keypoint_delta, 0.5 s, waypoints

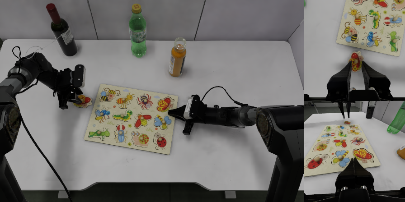R 81 830 353, -85 46 25, 28 0 96, 0. L -252 805 404, 34 94 2, 4 0 -100, 27. Camera 847, 1 90 43, 100 -1 0

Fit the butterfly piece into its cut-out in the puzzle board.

R501503498503507499503508499 L501527502500500495501500504
